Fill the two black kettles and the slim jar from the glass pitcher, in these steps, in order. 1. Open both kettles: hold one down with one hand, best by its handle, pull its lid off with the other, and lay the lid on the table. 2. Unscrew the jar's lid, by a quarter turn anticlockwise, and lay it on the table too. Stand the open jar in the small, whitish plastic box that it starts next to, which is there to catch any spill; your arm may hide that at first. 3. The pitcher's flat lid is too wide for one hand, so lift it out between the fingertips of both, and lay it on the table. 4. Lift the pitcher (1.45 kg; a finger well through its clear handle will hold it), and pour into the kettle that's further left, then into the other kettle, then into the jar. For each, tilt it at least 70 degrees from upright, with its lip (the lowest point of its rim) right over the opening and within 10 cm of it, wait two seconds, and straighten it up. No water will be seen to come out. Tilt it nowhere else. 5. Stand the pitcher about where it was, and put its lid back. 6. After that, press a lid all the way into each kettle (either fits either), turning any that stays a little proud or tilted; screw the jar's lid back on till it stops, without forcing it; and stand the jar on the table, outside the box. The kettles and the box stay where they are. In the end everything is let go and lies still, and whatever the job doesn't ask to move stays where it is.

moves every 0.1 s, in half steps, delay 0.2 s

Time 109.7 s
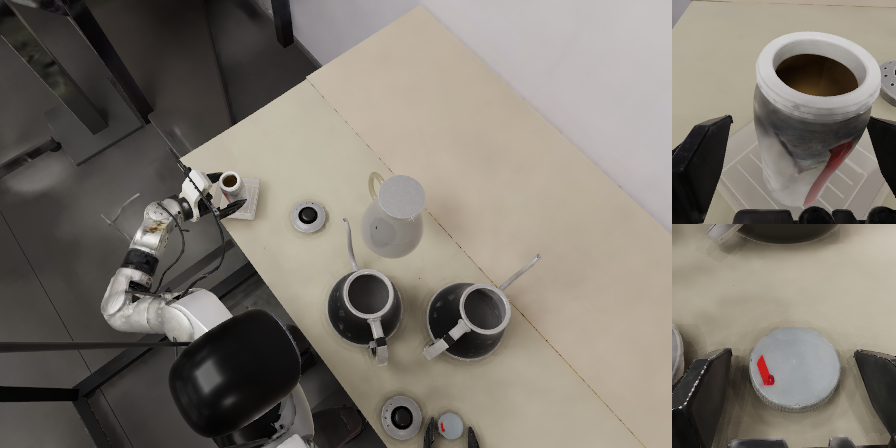C570 R551744237519540590598503478071e506702190 L438733360574536557562498422075e400706288

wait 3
R496476495 L477486483
R496452489 L458472466
R496452495 L464470471
R502426524511492498500 L485440486505502494500
R501408538512484497500 L495416494505504494500
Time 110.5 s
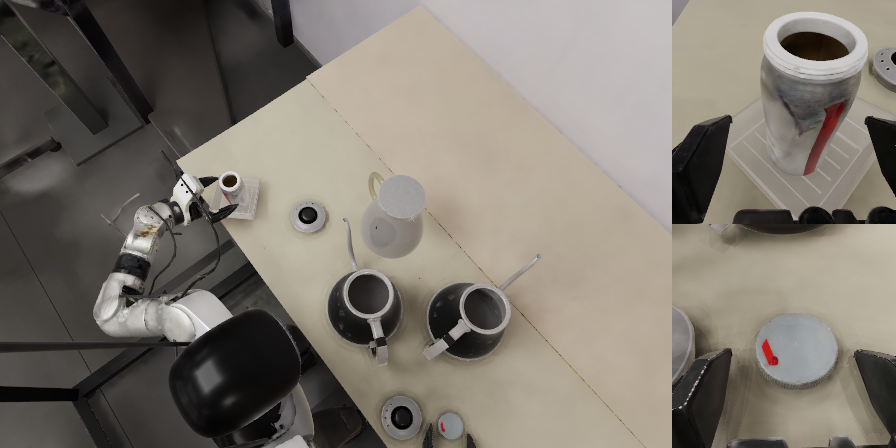C570 R550742234519543588597504477071e505698188 L433732357573538557562499422075e398703286

R496392559516474499500 L529408514508516489500
R491390580519466501500 L567412537513530482500
R491404580517468500494 L575432543513530482494
R490418567514472498494 L557452537505524486494
R490428560513476500500 L555464530502522487500
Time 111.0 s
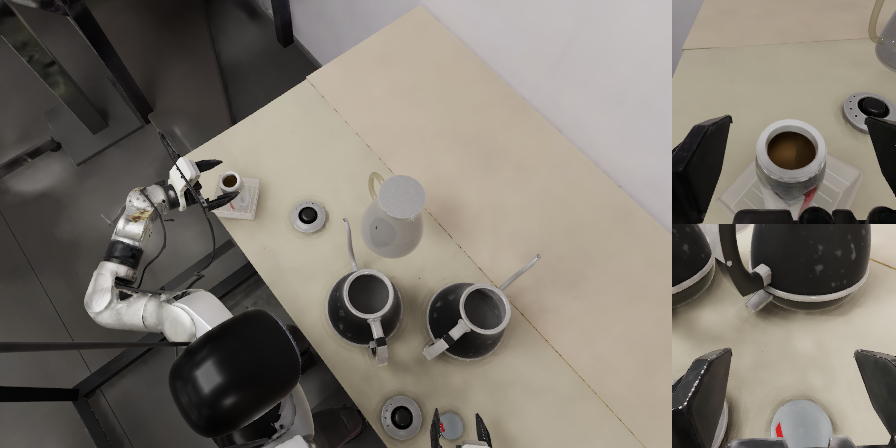C570 R550724244504537593600506493070e509690187 L441715360583529548550502413074e397699290

R493448540510482500500 L537478520500514490500
R492452541508482499500 L540482517499514492495
R490446547510480497500 L554476515500520493495
R488436560512478494500 L572466521503526490500
R489456542508484496500 L545482513500516493500
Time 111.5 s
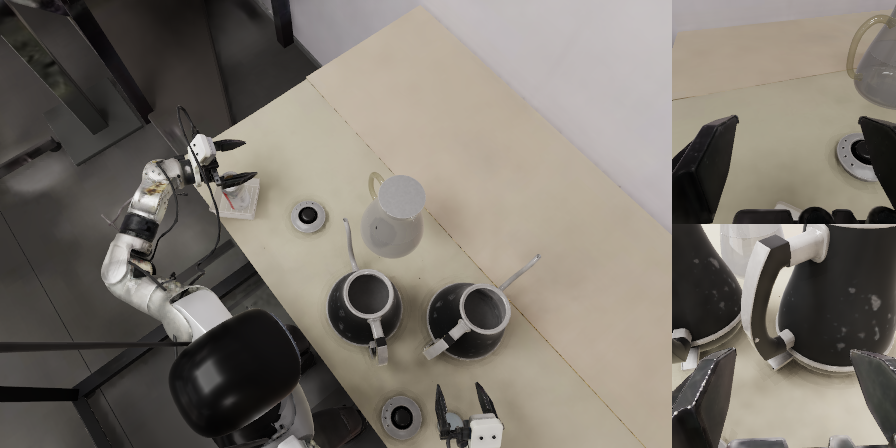C570 R549712255489530595599506509065e514688191 L453707366591521535536503407067e402698303

R487462545508484496492 L548490506498518496494
R484460555508484496492 L560490500497522498494
R483452567509480494495 L577482500498528496500
R486466546506486495500 L551494498496518499500
R487472548505488494500 L552504491495518504495
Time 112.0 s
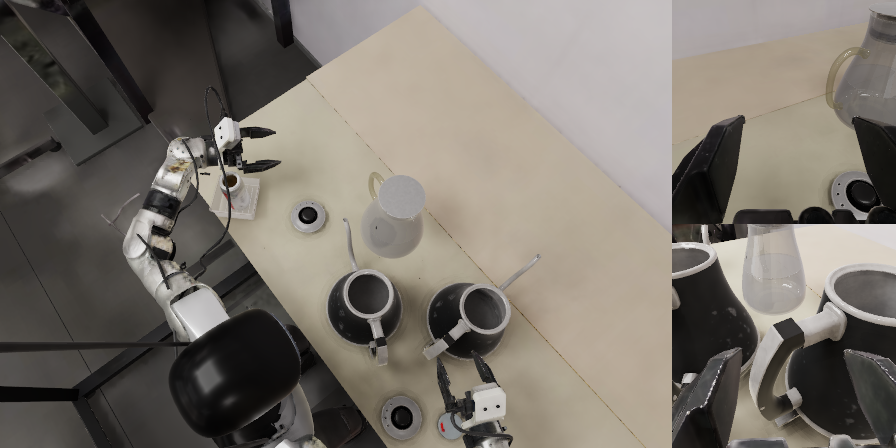C570 R546703267478525594597504522058e519689197 L468702368597516519519503402060e411696313

R486474556505490494500 L563506479495522506495
R482466574508488493500 L578500475495526506500
R488478550505492494500 L553506482495518506500
R488482550502494494500 L551512475496518509500
R486482559502496494500 L557510467498522513500
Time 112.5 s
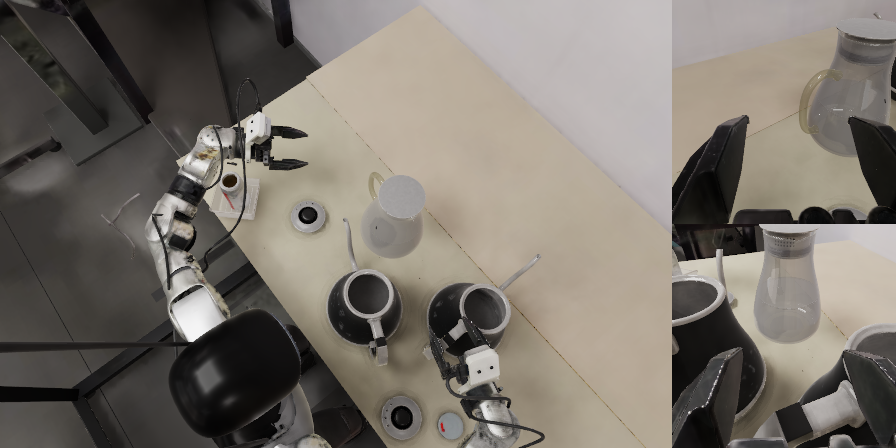C570 R542699280469523592595502532057e523691205 L482700364599517502502501400056e420695320

R480480577504494495500 L571508458498526513500
R488484553504498495500 L551510468499518512500
R488486553502498494500 L551510465499518512500
R485484564502498494500 L560506460500522513500
R478484581502496497500 L573504452500528513500
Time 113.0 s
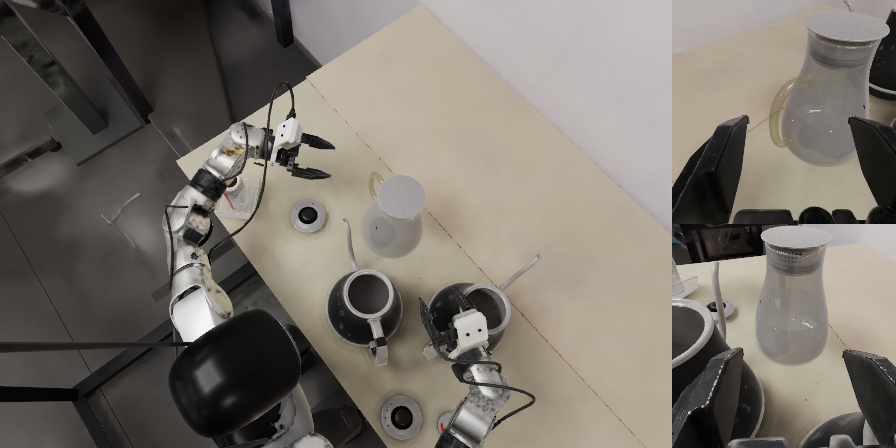C570 R539699292466524591594501534057e527692215 L494702358596524487487500401056e427694323

R489486552 L547508467499518512500
R491488553501500496500 L544510471500518513500
R487486565501500496500 L555502463503522512500
R481484576500498497500 L564496460504524511500
R490488550 L541506471502516511500
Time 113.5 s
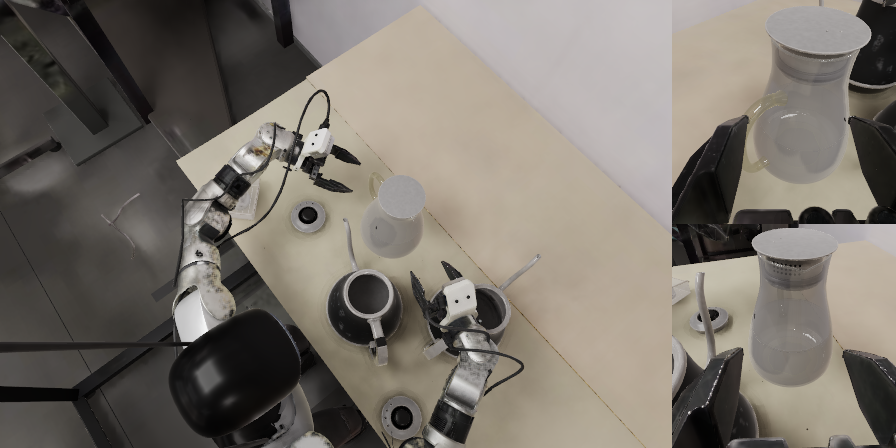C570 R535699306466526590594503535057e528693225 L507702350591531472471499404056e436693326

R493488542e495498541 L520506487500508507500
R492484541502500497500 L509498494
R489478544 L508492496
R495474534505500496500 L506490495
R493476530505498496500 L506488495
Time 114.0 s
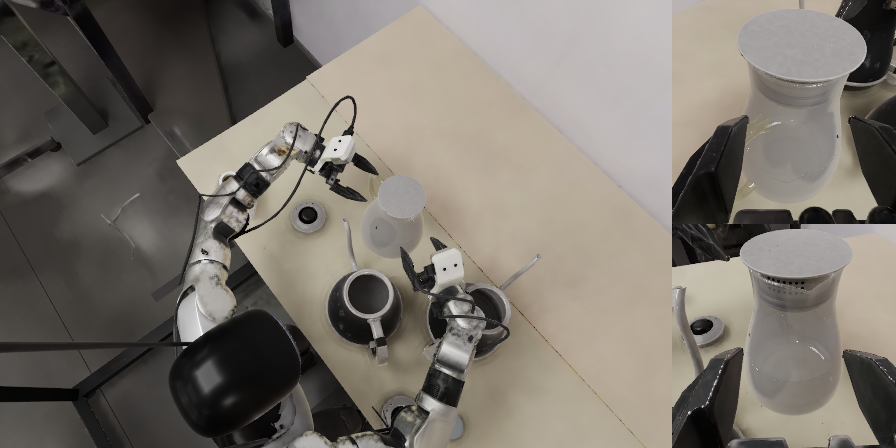C570 R532701317465530589594505535057e527693236 L513704346586536464463497407056e444692326

R494478525505498496500 L508488496
R492478524505498496500 L505490496
R491476523506496495500 L504496498
R489474524506496495500
R491474523506496495500
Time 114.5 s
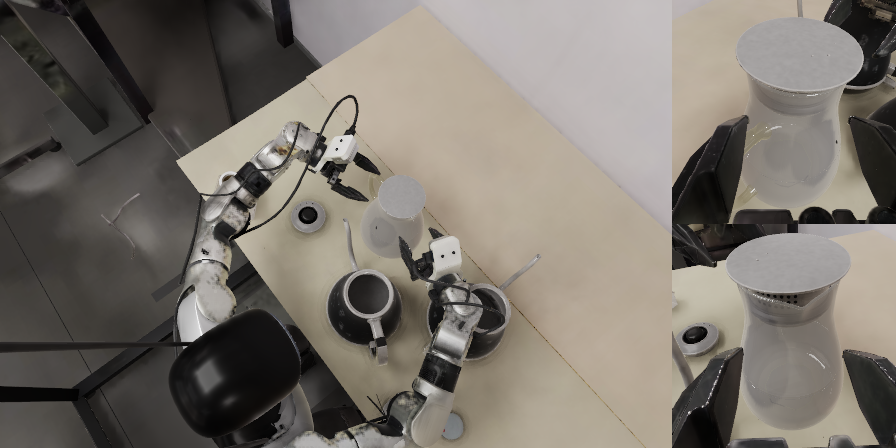C570 R532702322466531589594507533057e526692241 L514703345586536463462498408056e444692326

R491474516506496495500
R492474511506496495500
R491472508508496493500
R491472508508496493500
R491472508508494493500
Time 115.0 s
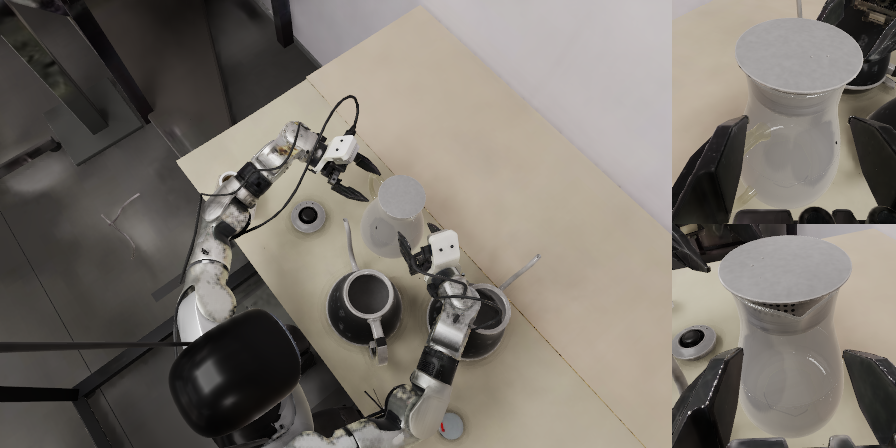C570 R532702324467531589594507533057e525691243 L514703345586536463461498408056e444692326

R491472508506494495500
R492478507507496498500
R495488504
R496492502
R496494502
hold
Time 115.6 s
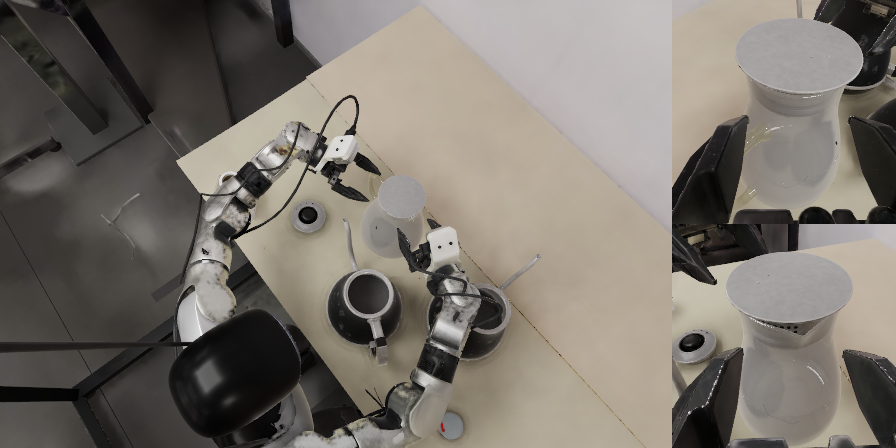C570 R531699325466530589594504535057e525690244 L514703345586536463462498408056e445692326

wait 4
R496502509500500500493 L510500493
R493504520500500500493 L521500485
R495506526 L527500480
R498510526 L528500479
R501504516 L518492486
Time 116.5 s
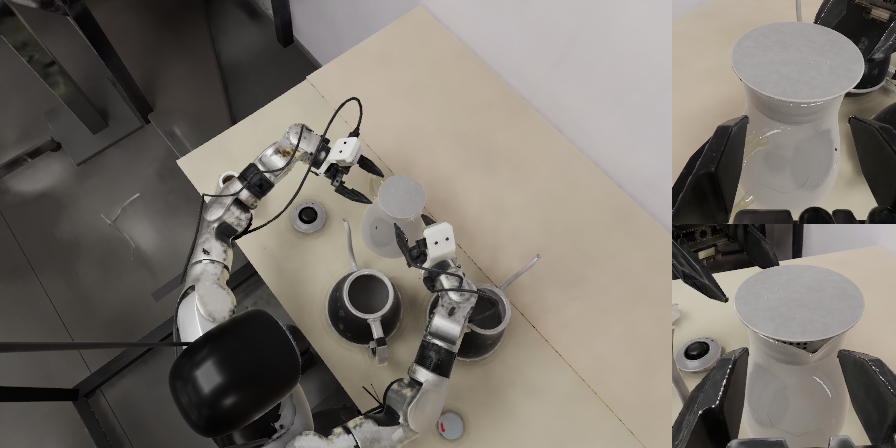C570 R529698327464528589593505536051e524690246 L516703343586536463461497408056e445692326

R502494507 L509484492
R496490505 L507480490
R494486508 L508476489
R490482510 L511474486
R487480510 L510472483504504495500
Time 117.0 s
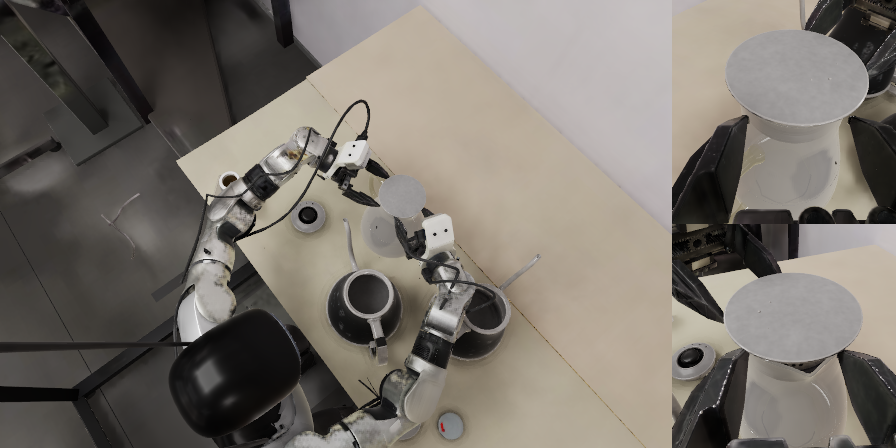C570 R529698330466529589594505534051e523688249 L519702342586538465464496407056e447692326

R483478513 L510476480501506496500
R480478513 L508478479500508497500
R483466510 L508464479498508496500
R481454509503494500500 L505454479498508496500
R480446507503492500500 L505450479498510496500
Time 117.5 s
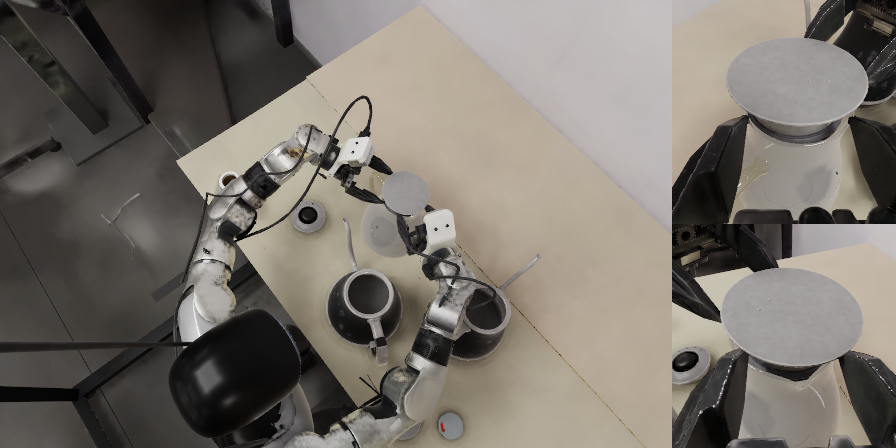C570 R530695331469531590595504531051e523686250 L520698343587538468466498406056e448689327

R485450504 L504452485497508498500
R484450501502494501500 L502452484498508499500
R483450503500494503500 L502452484497508500500
R483468503499494502500 L502470484497508500500
R483488503499494502500 L501490486497508500500
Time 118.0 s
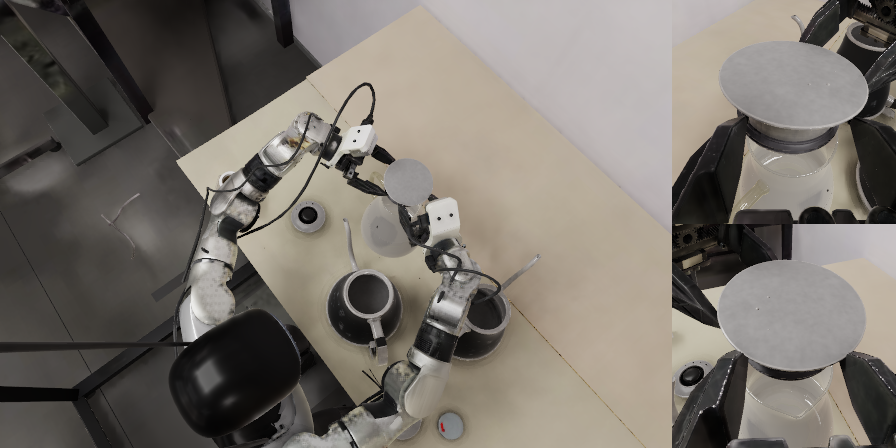C570 R529684332469530590595503532051e523680251 L521687342587537467465499406056e450684327

R483498503499494502500 L501500486498508499500
R483498503502494501500 L504500485498506499500
R485498504502494501500 L504500485498506499500
R485496504503494500500 L504498485498506499500
R488496503 L502496487498506499500
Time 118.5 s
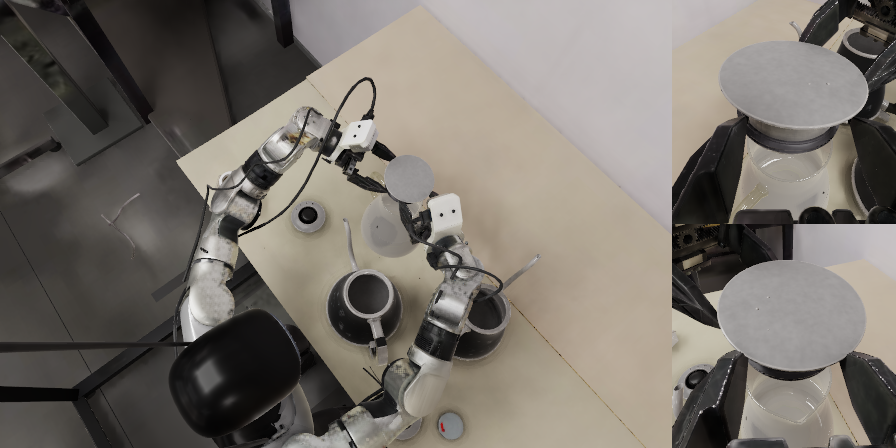C570 R529682332468530590595504532051e523678252 L521685342587537467465498406056e450682327

R488494503 L502496487500506497500
R457498508 L473502493500508497500
R428502514 L445506497500508497500
R429502512501498498500 L446500495498510496500
R427504508 L447494491499510494500
R420508508 L437494491499512492500
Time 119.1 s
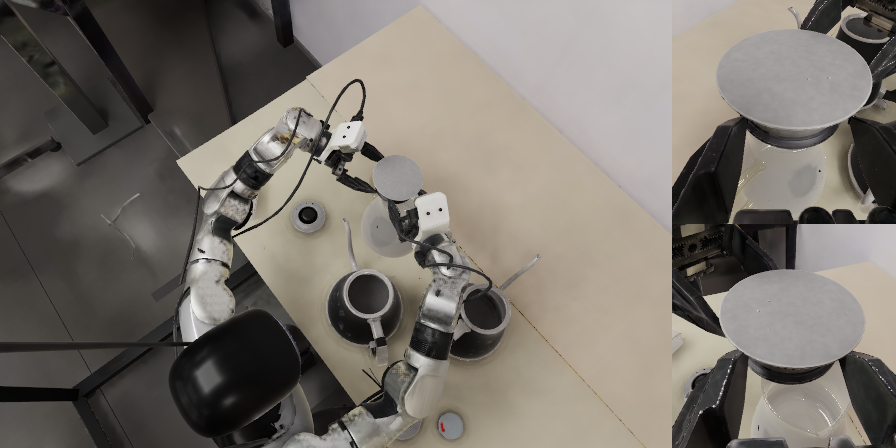C570 R523683333468530590595503532051e523681251 L514688343586539467465497406056e445684327

R431506506502498501500 L446496490499510494500
R430508503502500501500 L447494488499510492500
R420512501502500501500 L439498485500512490500
R433512500 L445498487499512492500
R436514492500502500500 L447494484503512490500e446488485
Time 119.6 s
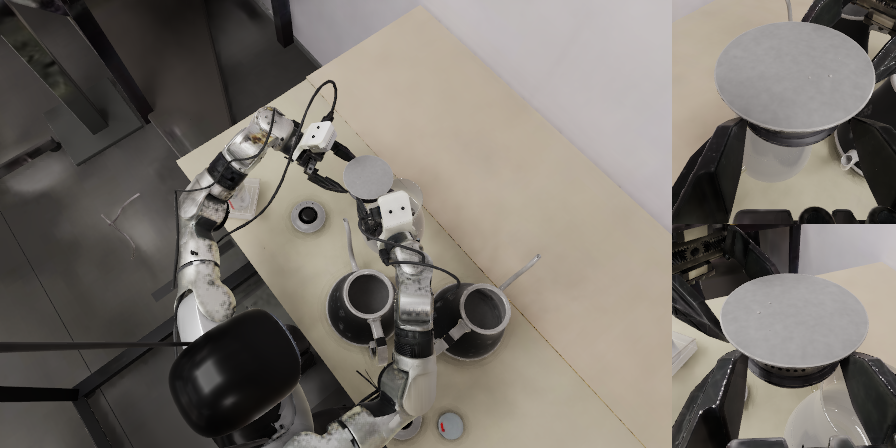C570 R509685334470530590595503531051e522686252 L501691344585540465463496407056e434685326

R428520489 L440500480503510490500e440484480
R438522489499502502500 L449500482502510491500
R446524485 L458496476502510487500
R442532477502504501500 L453504473504510488500
R448534479 L457504473504508491500
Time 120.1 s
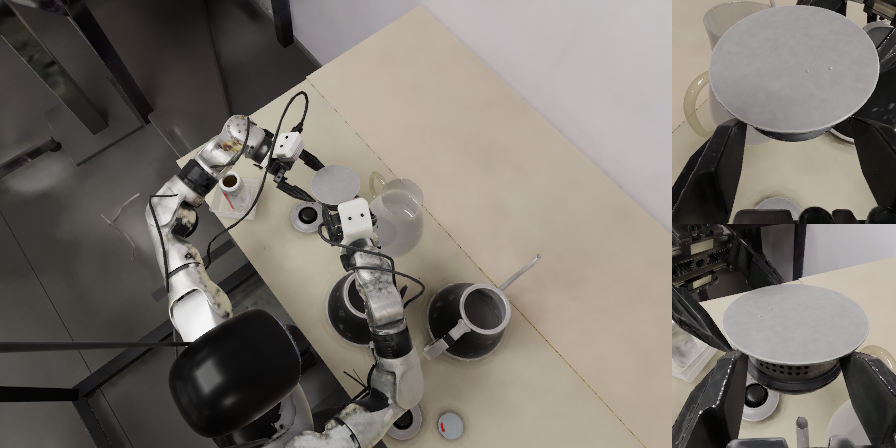C570 R495689333472530591596503529051e519693253 L488697342583540461460494409056e422685322

R453534476501502498500 L466500472508508486500
R454546468500502497500 L465512467507508488500
R457546471 L470514470506508492500e466508475
R459548467498500499500e476550482 L474516468509508494500e469504475
R460558463e473556473 L473526463508508493500
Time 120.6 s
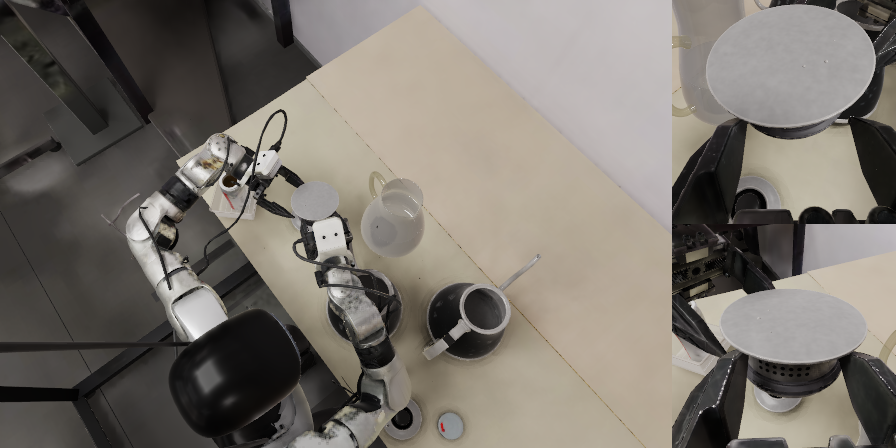C570 R486696328475529592597503525051e515702251 L478705336583537458457494410056e413689317

R467552468 L479522467506506492500
R465554467 L479528467509506494500
R463560463500498497500 L477538463508506496500
R465554467 L481534466505506496500
R465554467 L481538466507506498500
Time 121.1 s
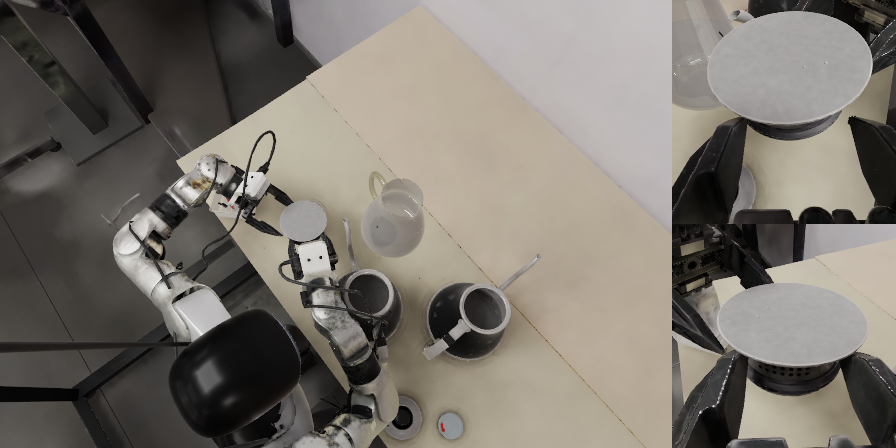C570 R480707321476529593597503524051e511711246 L472713329583536457456495411056e407693311

R461558466 L476550462503504500500e480504473
R463548470 L476546465e482500477
R463548470 L476548465
R459554467503494500500 L473556463
R463548470502494501500 L475550467
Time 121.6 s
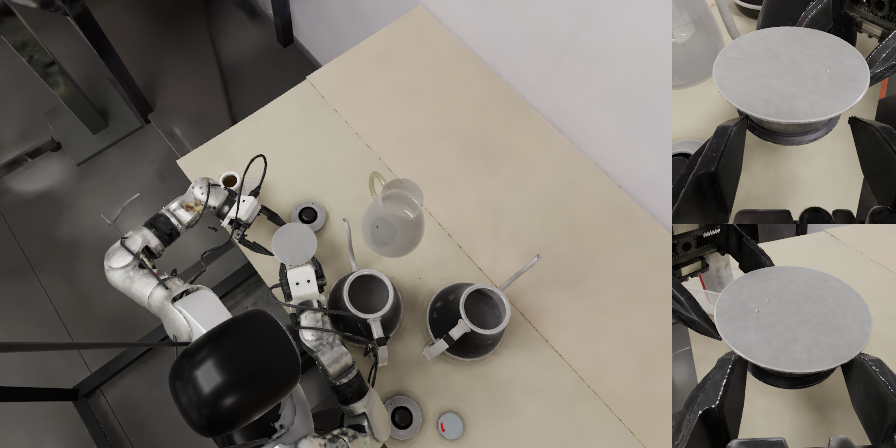C570 R475719314478531592597502523051e508718237 L467723323583536457455498411056e403697304

R463544475502492501500 L474550471
R464544478503492502500 L475548474502504504500
R465542479503494502500 L475548474e495506486
R469528485503494502500 L481534479e495498494
R474524488502494501500 L486530482
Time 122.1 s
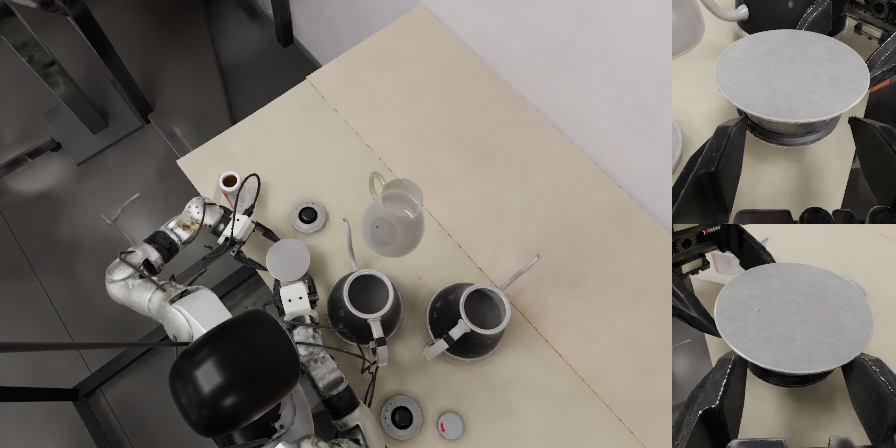C570 R471730309477531592597502524051e506721230 L463733318583535458455499411056e402702299

R477522491500494503500 L489530484
R478522493502496504500 L490530487
R478514493502494504500 L490520487
R478512493502494504500 L490518487
R478512493502494504500 L490518487e499494504
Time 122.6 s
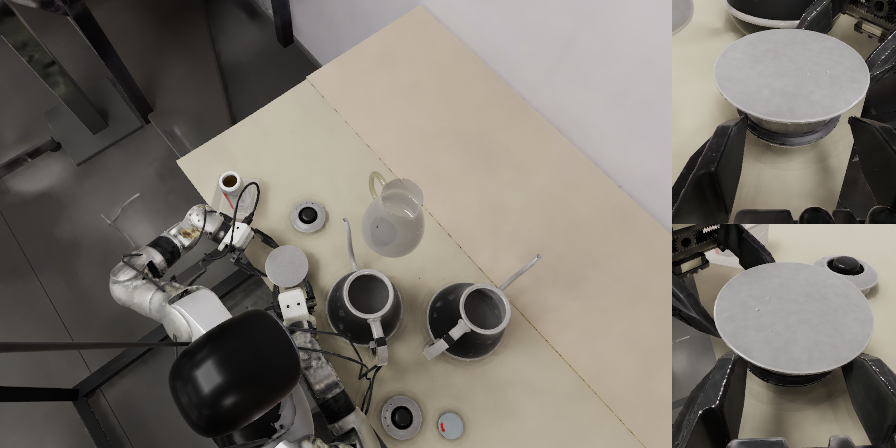C570 R470736308477531592597501524051e504722228 L462739317583536458455500411056e403704299

R478514493502494504500 L490520487e501496506
R478514493502494504500 L491520488
R479510495 L493516490
R479506495 L491512488
R478502493 L488508489
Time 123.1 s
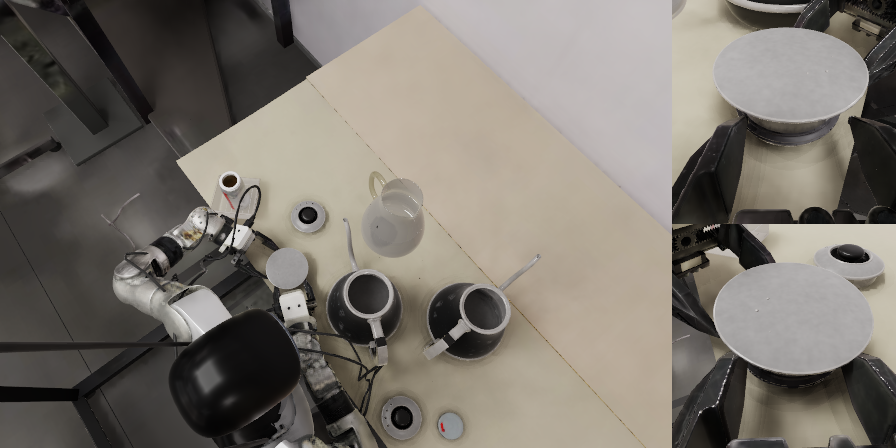C570 R470739308477531592597502524051e503723227 L462743317583537458454500411056e404704300

R478500493 L491506488
R478498493 L491506488
R478498493 L491506488
R478498493 L491504488
R478498493 L491504488
R478498493 L491504488
R480498490 L488504493
R484498485 L482504497
R486498482500496503508 L480504500496502502505
R490498483502498501508 L480504507496498502505
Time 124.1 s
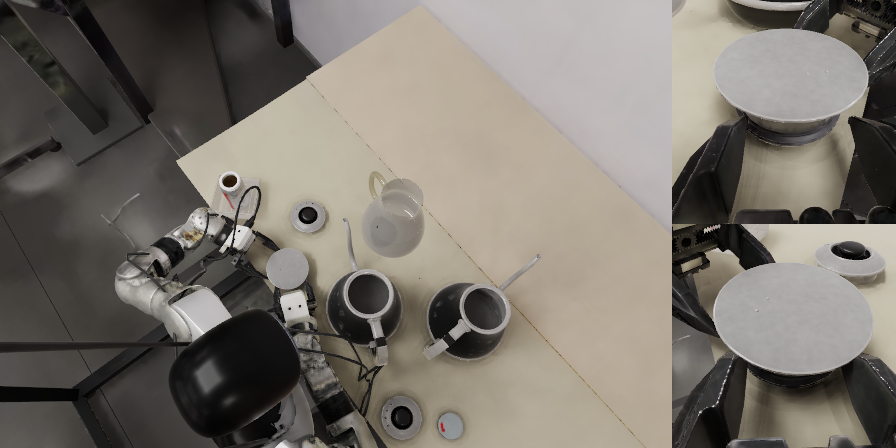C570 R470740308476531592597502525051e503723226 L462743316583536457454500411056e404705300

R496496472500498500506 L482488521494490501500
R498494459 L482472531491484498500e489470512
R493496465 L501454538486474495495e485460514
R487498480 L524444538480468493495
R487502490 L527456525480472493500
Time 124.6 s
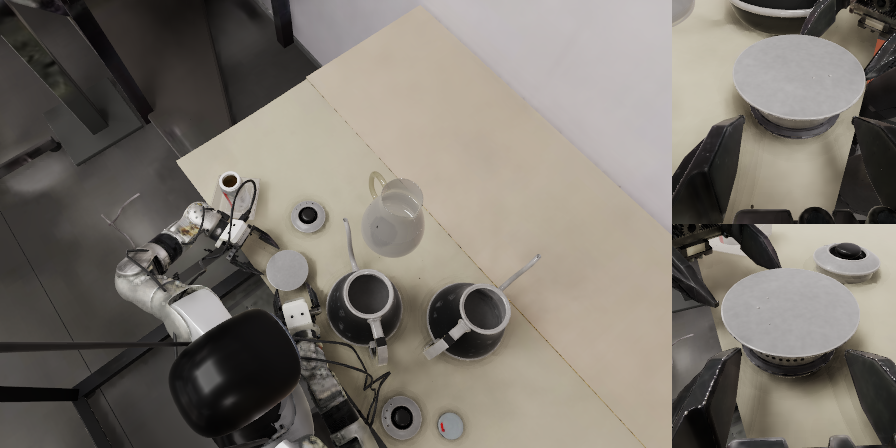C570 R471738303475530592597501526059e505722223 L460740320584534458456499410059e404704301

R487506490 L531454528482472491495
R489506492 L535450536482470491495
R489506492 L532456534482474494500
R492504494 L535454533480472493494
R494502495 L540452537479470492494
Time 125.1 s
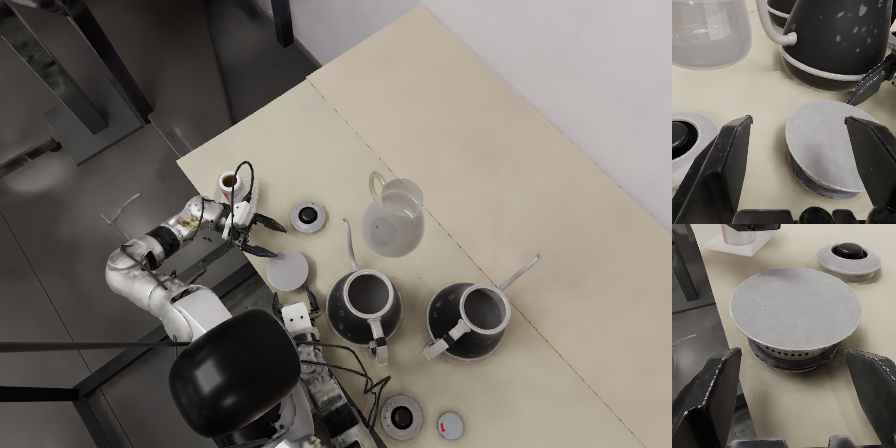C570 R470738302474530592596502526059e505721222 L468729326593522471473489404052e403698303

R497502498 L535458533480474493500
L538460536479474492492
L543458539477474491493
L538462536479478492500
L540468537475478494491
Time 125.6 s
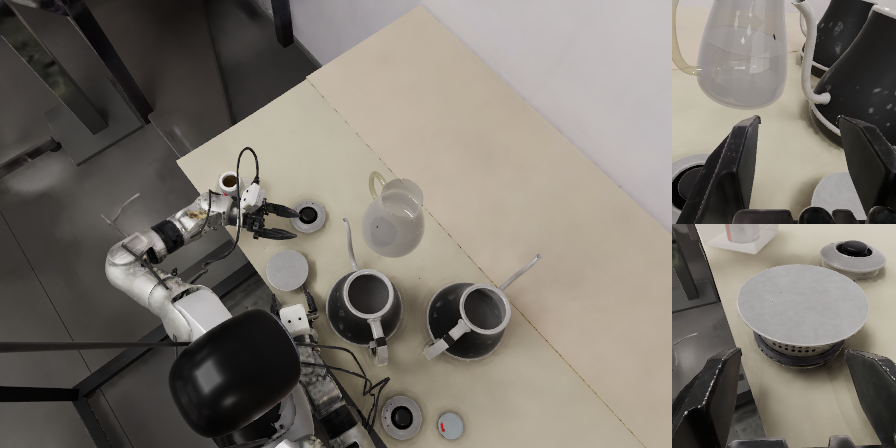C570 R469738302474530592596502527059e505722221 L477720333599511487490477403041e404697306

L546470542470476493491
L539478531475482494495
L541490533469484495490
L549492538462484494490
L535500531470486497495
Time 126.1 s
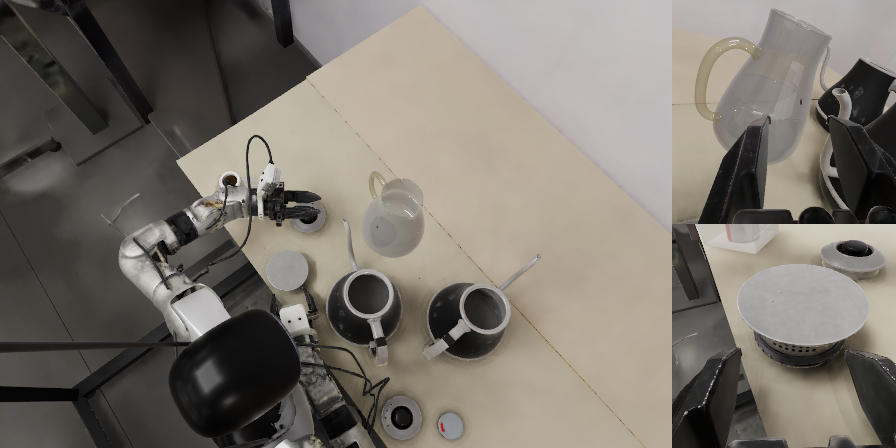C570 R469738302474530592596502527059e505722221 L488711340600501500500461408029e409698310

L530516530466488502489
L538522533462490501490
L548526536453490500489e555540513
L543544532449490502494e555544506
L537554527449490505493
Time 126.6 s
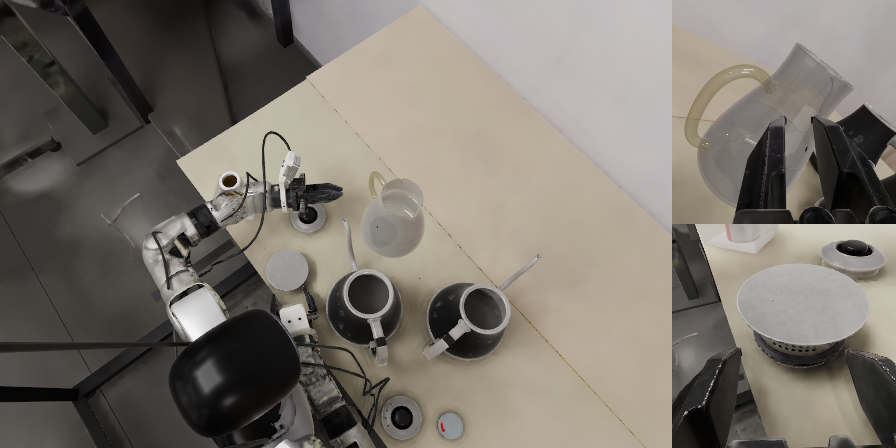C570 R469738302474530592596502527060e505722221 L500709346600495508503440420010e417703315

L531548528454490506500
L517540517468492506500
L514536515471490506500e527530487
L513532512472486504500e527536480
L514530511474486505500
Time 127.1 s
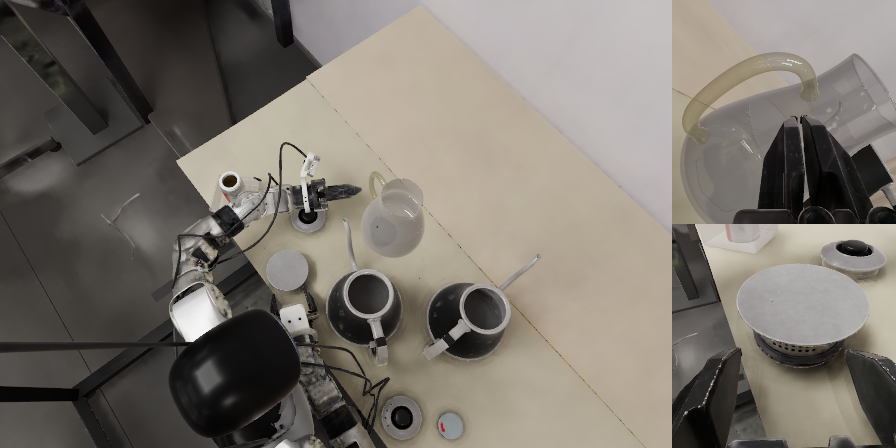C570 R470738302474530592596502527060e505722221 L508717350599499515507417445000e428710315

L507518518479482505500
L508516513482482501500
L508510513481482499500e523530475
L506506512486484499500e525528473
L505502514487480500500
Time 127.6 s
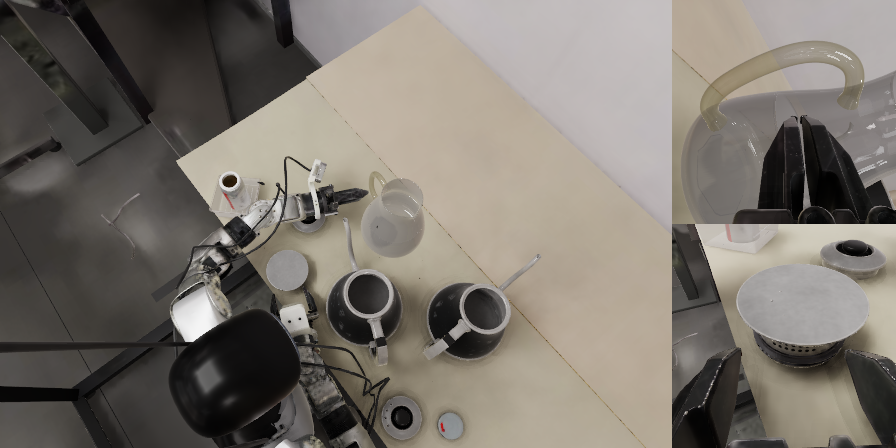C570 R470738302474530592596502527060e505722221 L512723351597503525513408463000e433717311

L506504512487476500500
L507500510487474498500
L501500508493482500500
L498498506499492502500e510508487
hold
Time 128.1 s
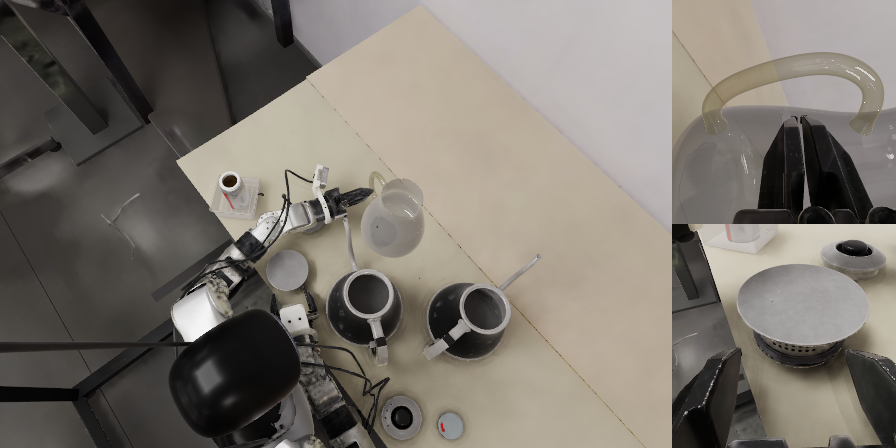C570 R470738302474530592596502527060e505722221 L515724353592505539515404477000e438722305

hold
L497502498
L498502496
L501502496
L500504497
